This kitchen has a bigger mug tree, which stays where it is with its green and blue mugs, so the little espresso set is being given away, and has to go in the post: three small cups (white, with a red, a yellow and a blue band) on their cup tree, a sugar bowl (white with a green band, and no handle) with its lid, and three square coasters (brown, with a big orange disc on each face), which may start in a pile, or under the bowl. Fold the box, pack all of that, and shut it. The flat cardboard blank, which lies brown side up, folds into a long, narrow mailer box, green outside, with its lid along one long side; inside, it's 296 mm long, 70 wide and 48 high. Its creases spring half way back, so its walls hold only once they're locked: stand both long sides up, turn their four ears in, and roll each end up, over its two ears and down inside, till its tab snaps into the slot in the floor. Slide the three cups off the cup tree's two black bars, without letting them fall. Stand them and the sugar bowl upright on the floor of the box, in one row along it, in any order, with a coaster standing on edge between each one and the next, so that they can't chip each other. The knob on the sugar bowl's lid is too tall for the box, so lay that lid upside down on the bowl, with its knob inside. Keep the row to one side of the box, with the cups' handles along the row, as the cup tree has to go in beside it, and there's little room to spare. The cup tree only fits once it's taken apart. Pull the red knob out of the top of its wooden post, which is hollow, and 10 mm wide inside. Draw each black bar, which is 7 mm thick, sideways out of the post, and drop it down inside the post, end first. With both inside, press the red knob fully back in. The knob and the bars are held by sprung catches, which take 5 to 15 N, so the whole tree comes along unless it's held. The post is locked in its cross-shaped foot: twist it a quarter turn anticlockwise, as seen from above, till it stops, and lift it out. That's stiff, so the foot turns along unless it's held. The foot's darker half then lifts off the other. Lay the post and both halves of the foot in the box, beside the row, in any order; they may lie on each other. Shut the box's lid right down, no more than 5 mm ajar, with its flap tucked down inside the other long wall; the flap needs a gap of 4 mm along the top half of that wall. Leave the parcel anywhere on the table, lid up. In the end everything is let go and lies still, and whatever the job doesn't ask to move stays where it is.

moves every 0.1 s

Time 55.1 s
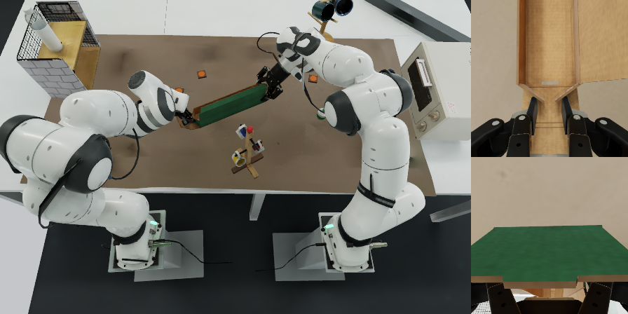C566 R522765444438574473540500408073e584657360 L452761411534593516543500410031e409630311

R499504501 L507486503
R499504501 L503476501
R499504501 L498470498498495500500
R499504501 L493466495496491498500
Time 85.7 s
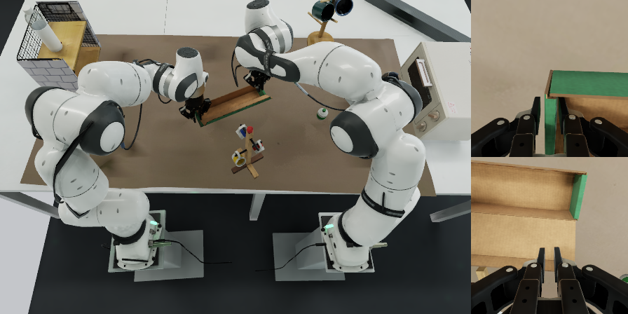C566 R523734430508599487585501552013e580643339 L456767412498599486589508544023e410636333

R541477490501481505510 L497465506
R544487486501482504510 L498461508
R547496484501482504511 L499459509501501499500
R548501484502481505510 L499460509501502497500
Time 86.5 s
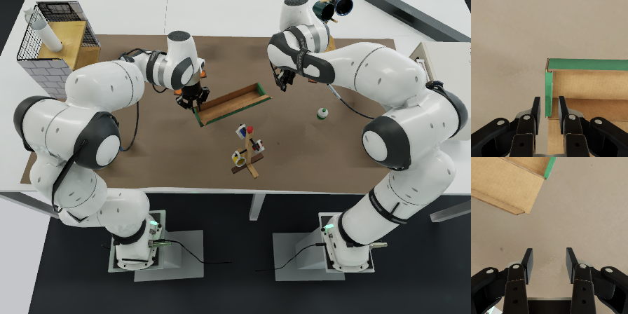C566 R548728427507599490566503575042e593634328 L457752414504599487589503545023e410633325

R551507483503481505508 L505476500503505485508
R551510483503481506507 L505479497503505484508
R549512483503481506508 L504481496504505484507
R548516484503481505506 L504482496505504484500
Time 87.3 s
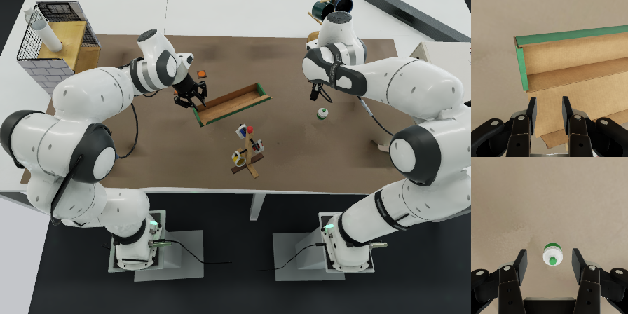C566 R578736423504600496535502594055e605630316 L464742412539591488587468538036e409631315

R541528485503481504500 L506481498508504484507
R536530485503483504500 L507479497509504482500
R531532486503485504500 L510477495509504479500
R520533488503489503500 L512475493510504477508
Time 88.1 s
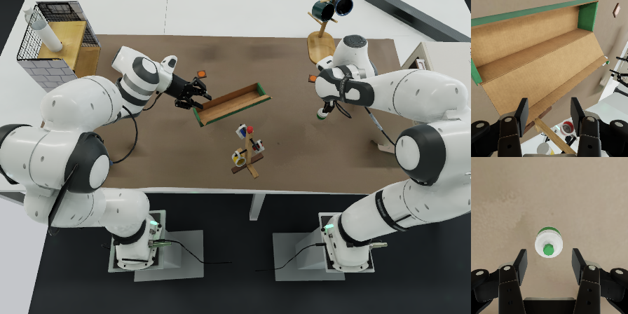C566 R590750419502600499519501598055e608629315 L471732410573568497566430528051e407630308

R501507498501497502500 L514471490511503475500
R501507499501497502500 L514472490512502475505
R501507498501497502500 L514472491512502475500
R501506498 L514471491512501476500
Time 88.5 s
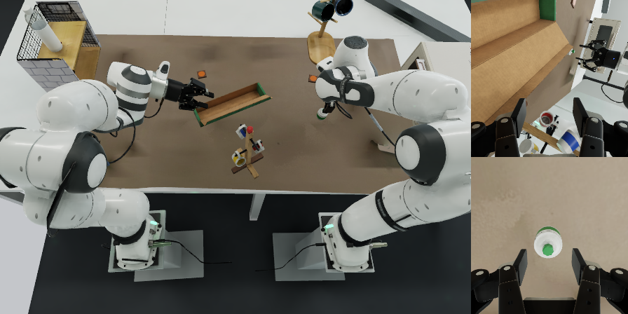C566 R591751419501600500517500599055e608629315 L476725408590544501543412519056e405630307

R500505498 L513471491512501476500
R498502499 L509478493510500483500
R496500499 L508480494509500484500
R495499500 L508480495509500484500
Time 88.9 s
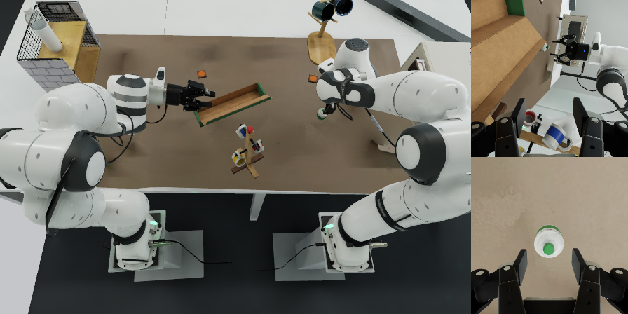C566 R591752419501600500516500599055e608629315 L479720405597526504525404512056e405630307

R496499500 L509480496509500484500
R498499500 L506486498507500489500
L505489499506499490500
L506489500506499490500
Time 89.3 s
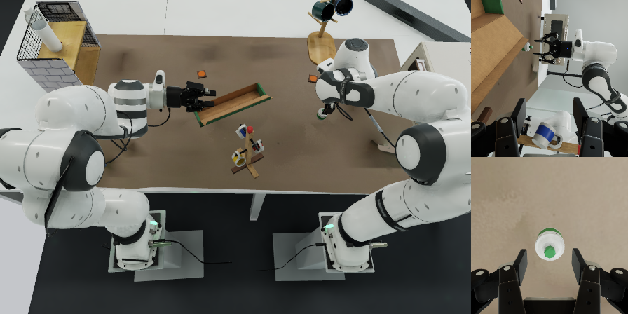C566 R590752419500600500516500599055e608629315 L481716404599514506514401507056e404630308

L507488500506499489500
L507489499506500489500
L506489500506500488500
L504492501505500491500
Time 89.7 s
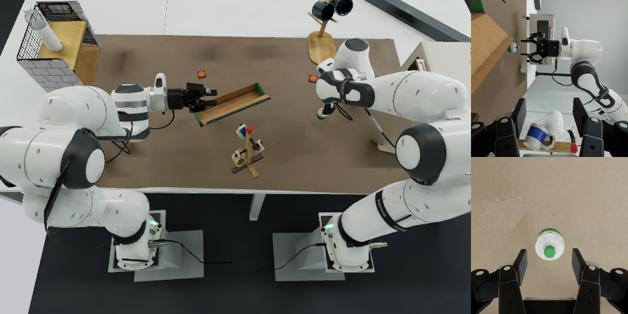C566 R590752419500600500516500599055e608629315 L483713403600505507504400504056e404630309

L502495502504500494500
L502497503503500496500
L502496503503500497500
L502496503503500497500
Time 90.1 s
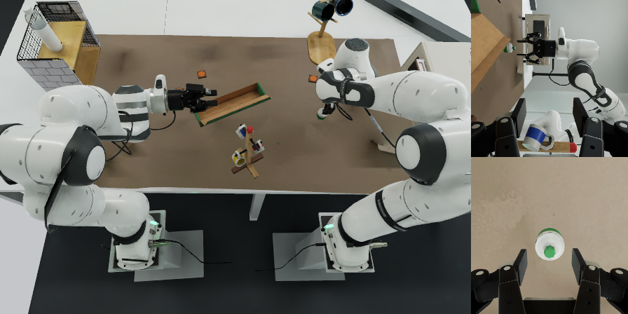C566 R590752419500600500516500599055e608629315 L483713403600503507502400503056e404630310

L502496503503500498500
L501497502
L501498502
L501499502
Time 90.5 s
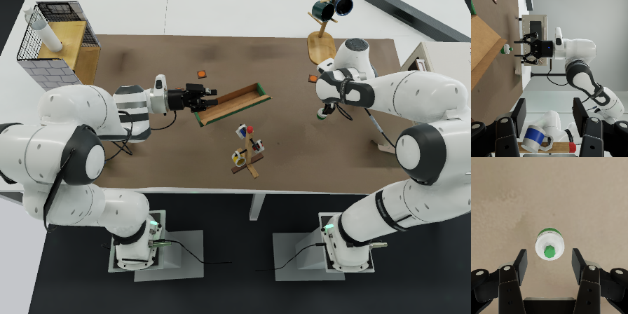C566 R590752419500600500516500599055e608629315 L483712403600501507501400501056e404630311

L501499502
L501499502
L500499502
L500499502
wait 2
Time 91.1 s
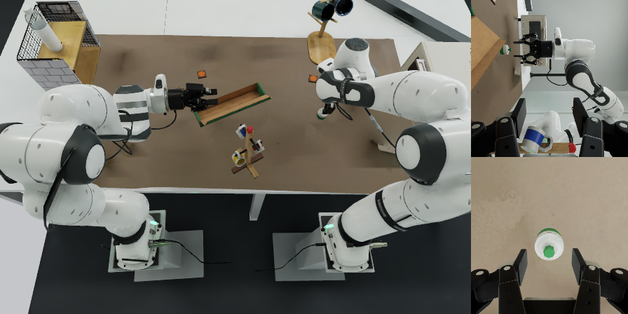C566 R590752419500600500516500599055e608629315 L483712404600500508500400500056e404630311

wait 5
R500505499
R500511500
R500516500
R500521500
R501526500
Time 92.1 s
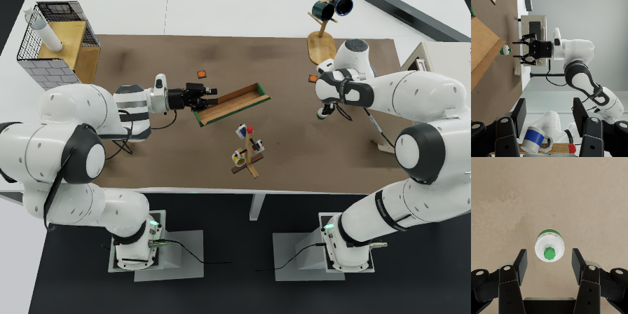C566 R590753419500600500516500599055e608629316 L483712404600500508500400500056e404630311

R501528500
R501529501
R502528501
R502528501
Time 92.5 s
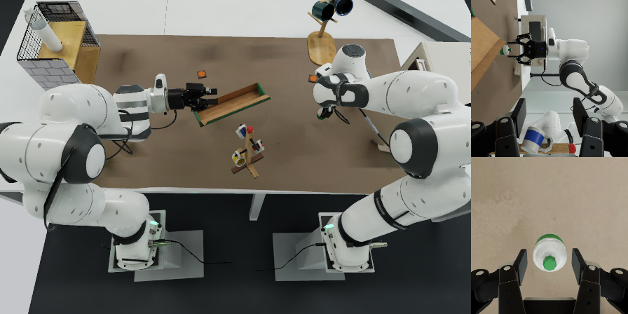C566 R590759419500600500516500599055e606630319 L483712404600500508500400500056e404630311

R502527501
R502522500
R502516500
R502512500500500500460
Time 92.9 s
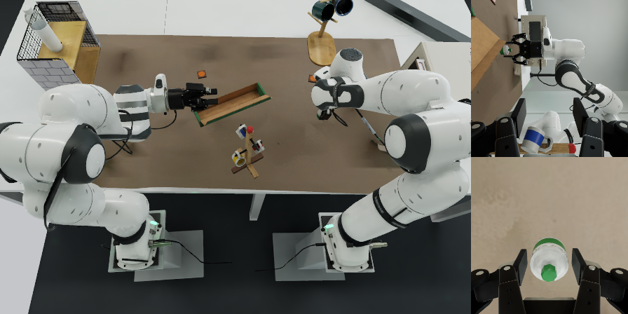C566 R590763419500600500516500599055e605631322 L483712404600500508500400500056e404630311

R501509500500500500460
R501508500501500500460
R502508500501500500460
R502508500500500500460
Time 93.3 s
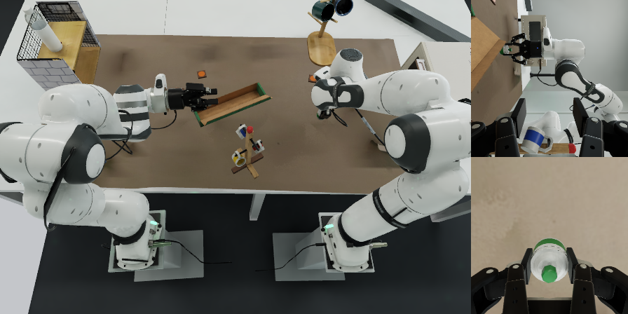C566 R590763419499600500516500599042e605631322 L483712404600500508500400500056e404630311

R502508499500500500460
R502508499
R502508499
R502508499
R502508499
R502508499
R502508499
R502508499
R502508499
R502503499
R502499499
R501485499
R501472499
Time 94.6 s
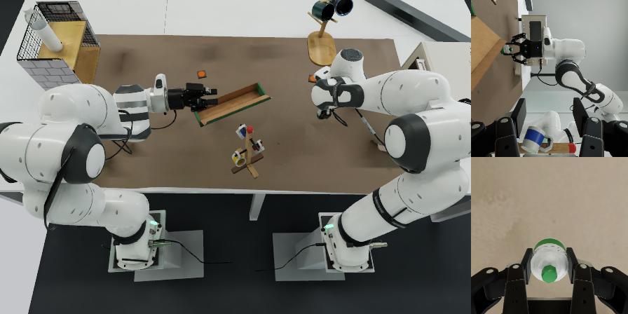C566 R590763419499600500516500599042e605631322 L483712404600501507501400500056e404630311

R488457503500506499490
R476443506500512499490
R462435509500518499490
R453433510500521498490
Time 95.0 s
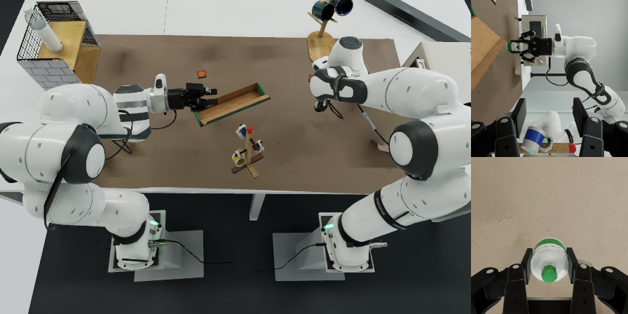C566 R582751422497600500526500597042e605630318 L483712404600501507501400500056e404630311

R449439511500522497490
R448445512499523497490
R452457513499521497490
R456467514499520497490
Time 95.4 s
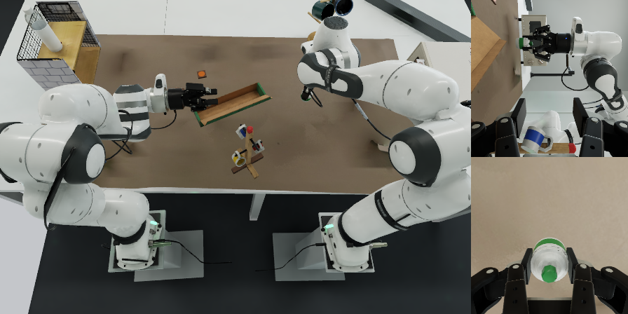C566 R568737425497600501543500590042e604630316 L483712404600501507501400500056e404630311

R461477514498518497490
R460486516498518497490
R456491517498518497490
R454493517498518497490
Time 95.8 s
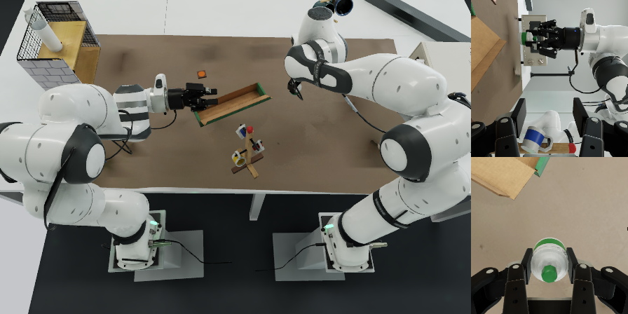C566 R554732428498600502558500582042e600631321 L483712404600501507501400500056e404630311

R452495517498518497490
R451495517498518498490
R451495517498518498490
R451496517498518498490
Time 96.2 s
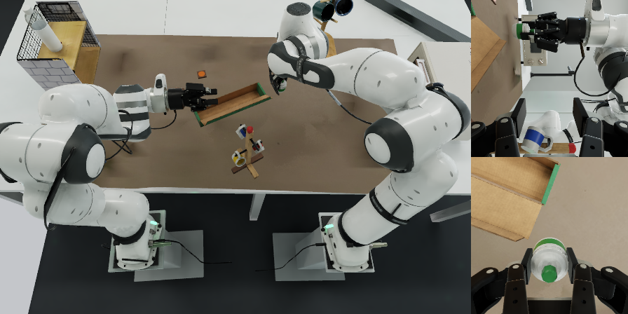C566 R540732433498600501569500572042e593634328 L483712404600501507501400500056e404630311

R450496517498518498490
R451496517498518498490
R454506516498519498490
R458516516499520498490
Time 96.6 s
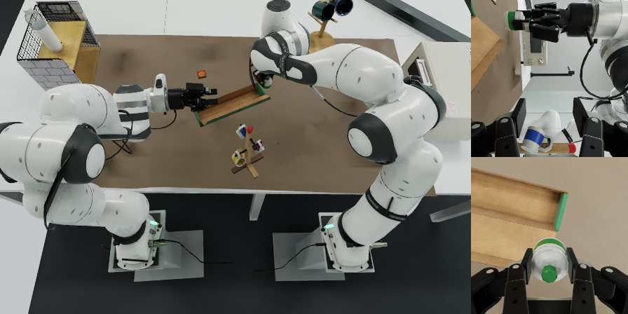C566 R528732436498600501578501562042e587638334 L483712404600501507501400500056e404630311

R466520513499518498490
R474524511499515498490
R480523510500513499490
R484520509500512499490
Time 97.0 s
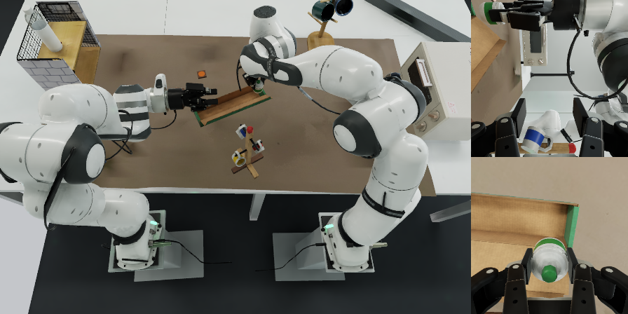C566 R520741438500600499586501552042e581642340 L483712404600501507501400500056e404630311

R487516508500510499490
R489509506501508499490
R490506505501507500490
R491504504501506500490
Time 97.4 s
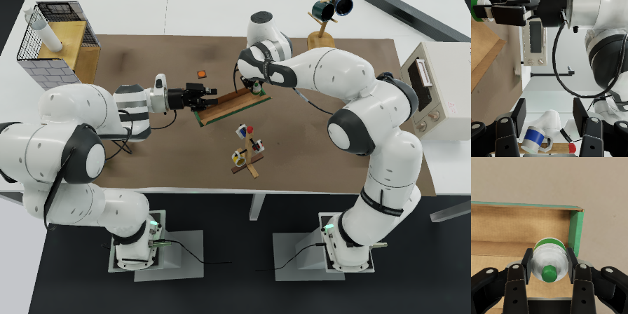C566 R519747439500600499588501547042e579645343 L483712404600501507501400500056e404630311

R493504503501505500490
R494505503501504499490
R494506503501504499490
R494507502501504499490
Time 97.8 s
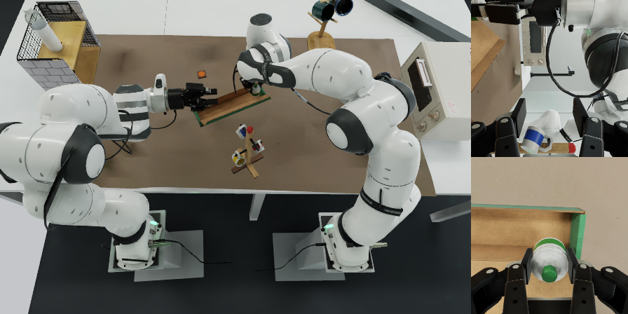C566 R518750440500600499589501546042e578646343 L483712404600501507501400500056e404630311

R494504502501504499490
R495501502501504500490
R495498501501504500490
R495496501501504500490
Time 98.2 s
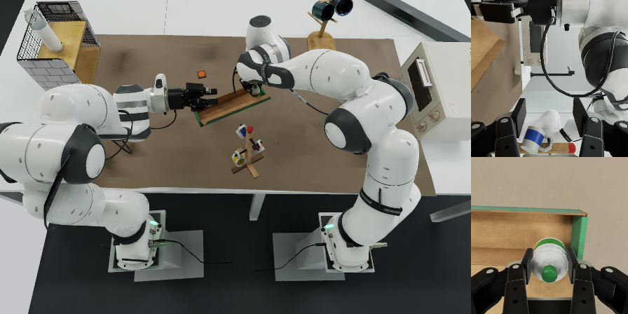C566 R518751440500600499589501546042e578647344 L483712404600501507501400500056e404630311

R496496501501504499490
R496496500501504499490
R496496501501503499490
R497496501
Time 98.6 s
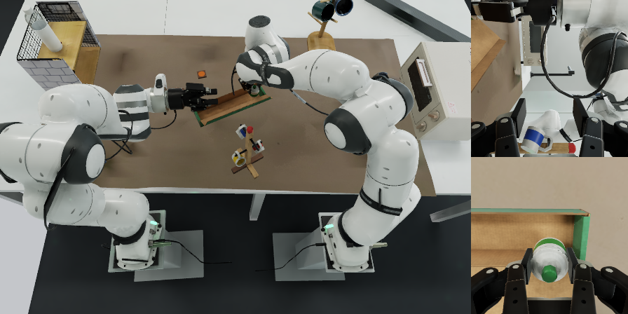C566 R517751440499600499590501543042e577647344 L483712404600501507501400500056e404630311

R499497502
R501498502
R503500501
R503500501
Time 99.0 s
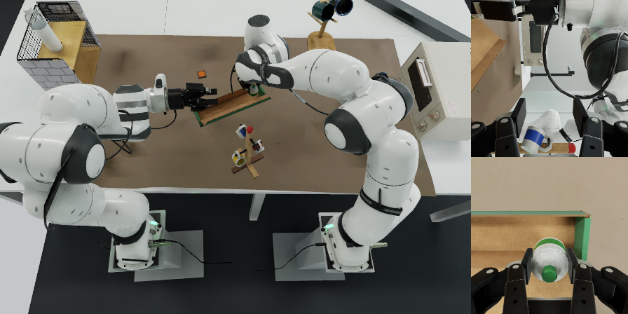C566 R516750440499600500590501543042e577647344 L483712404600501507501400500056e404630311

R503501500
R503501500
R502501499
hold
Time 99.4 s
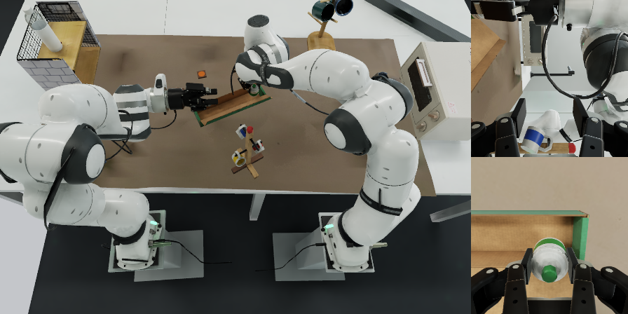C566 R517750440500600500590500543042e577647344 L483712404600501507501400500056e404630311

hold
hold
hold
R500507500 L515500501
R500514500 L530500503
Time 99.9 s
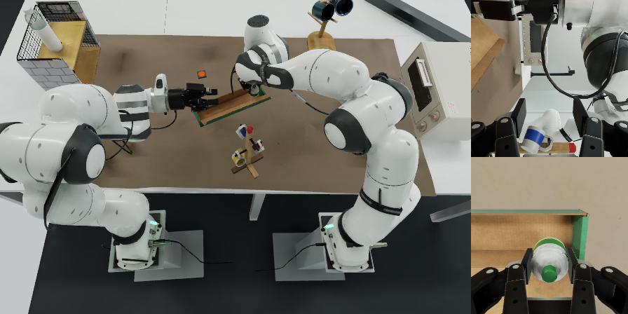C566 R517751440501600500590500543042e577647344 L484712403600501507501400500056e404630311

R500515500 L531500504
R499519501 L533498507
R498522502 L532499509
R498522502 L523499510499498498500
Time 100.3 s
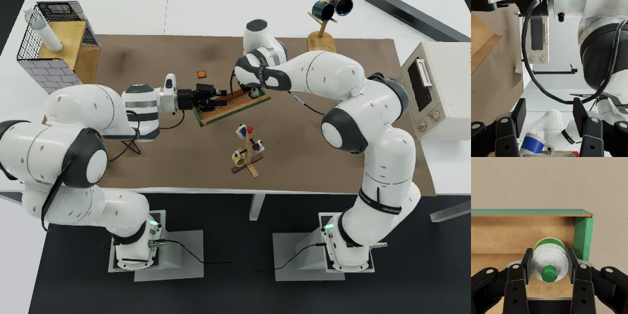C566 R517755440502600499590499543042e576648345 L491712402600502505502400500056e405630311

R498522501 L516501510499498497500
R499519501 L510502511499497497500
R500515500 L507502512499497497500
R500510499 L507503511499497498500
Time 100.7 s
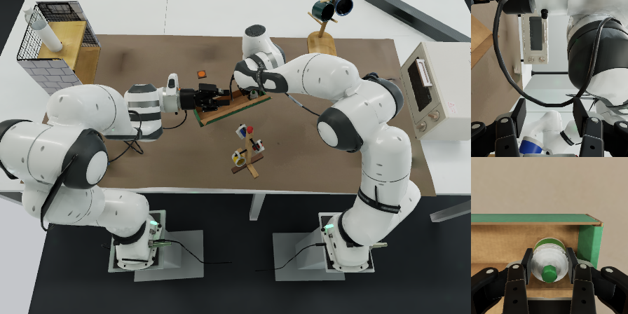C566 R517761440502600499590499543042e574650347 L494711402600502506502400500056e406630311

R500505499 L507503510499498498500
R501502499 L507503509
R501501498 L505502507
R501501498 L502502505
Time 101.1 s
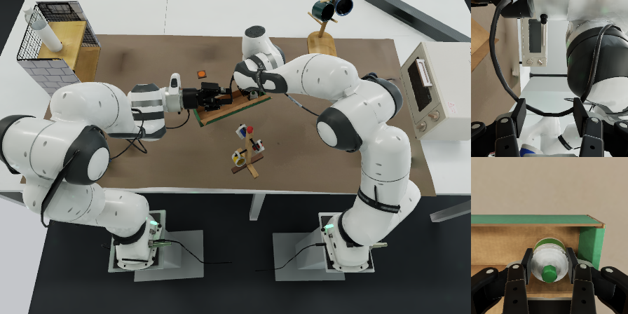C566 R517762441502600499590499543042e574651348 L496712404600501507501400502056e406630313

R501501498 L499501502
R501501498 L498499500
R502500497 L497498499
R503502495 L498498498
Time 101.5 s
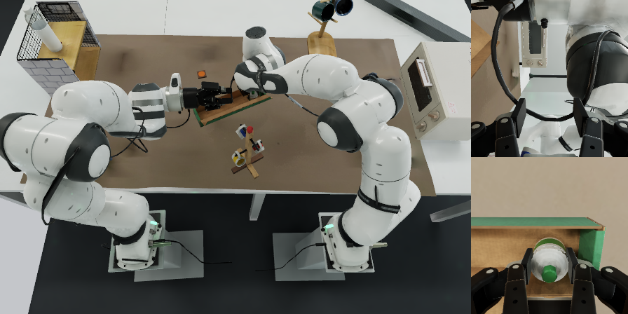C566 R516762441501600500590499543042e574650347 L496712405600501507500400501056e406631315

R503503494 L499498498
R503504493 L499498497
R504505493 L499498497
R504507492 L499498497
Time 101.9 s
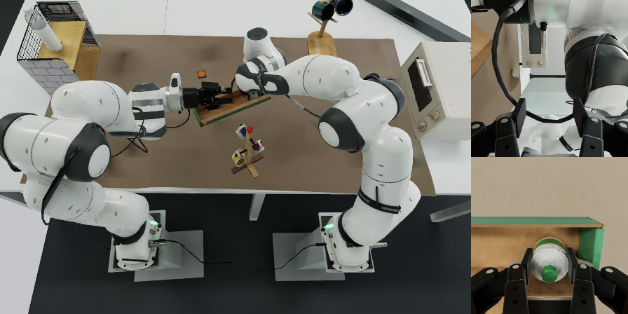C566 R516762441500600502590499543042e575650347 L496712405600500507500400501056e406631315

R504508491 L499498498
R505509491 L499498498
R505511490 L499498498
R505511490 L499499497
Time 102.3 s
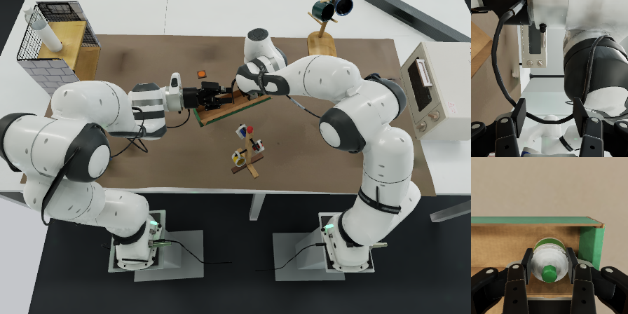C566 R516762441499600503590500543042e575649346 L496712405600500507500400500056e406630315

R505511490497500499490 L499499497
R505511490497500499490 L499500497
R505511491497500499490 L499501497
R505511491497500499490 L499501498
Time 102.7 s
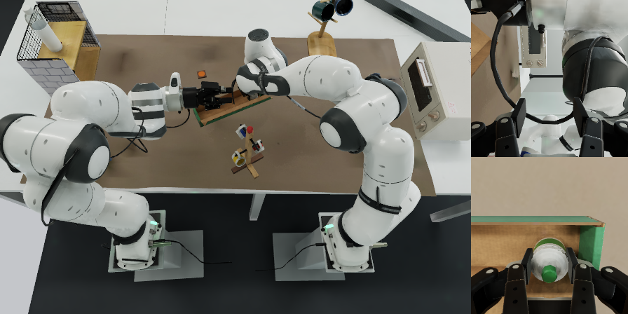C566 R517762441499600503590500543042e576649346 L496712405600500507500400500056e406630314

R505511491497500499490 L499501498
R505511491497500499514
R505511491496500499510
R505511491496500499510
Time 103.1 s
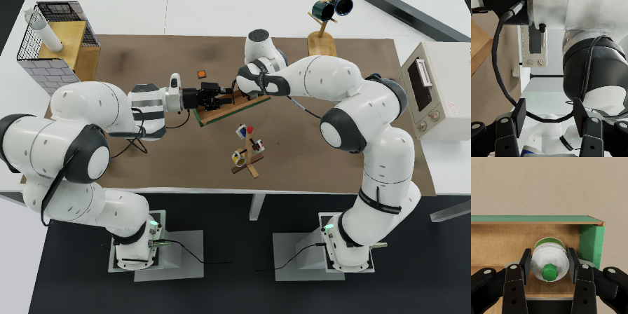C566 R517763440499600502590500543050e576649346 L496712405600501507501400500056e406630314

R504510492497500499506
R500503498
R497497503
R497496504
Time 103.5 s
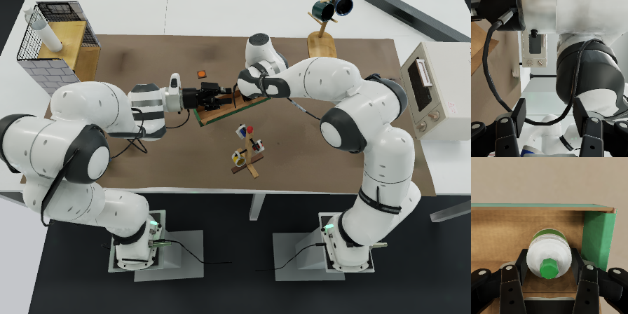C566 R518766437500600500590500543052e576649346 L496712405600501507501400500056e406630314

R497496504
R497496504
R497496504
R497497503
R498499501
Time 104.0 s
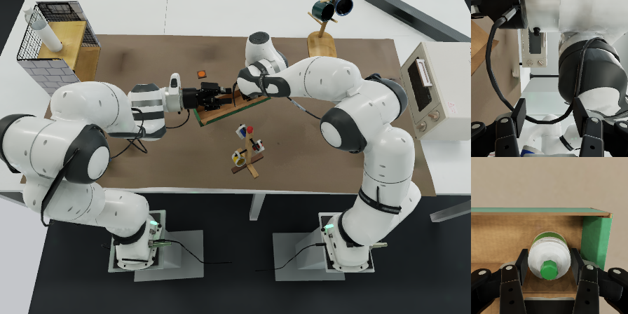C566 R518765438500600501590500543052e576649346 L496712405600501507501400500056e406630314

hold
hold
hold
hold
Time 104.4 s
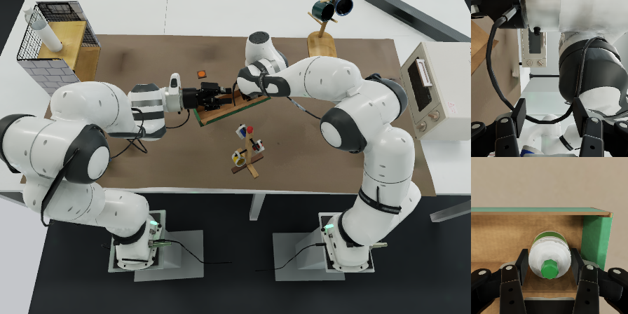C566 R518765438500600500590500543052e576649346 L496712405600500507500400500056e406630314

R499495501
R499489501
R499485501
R500484501
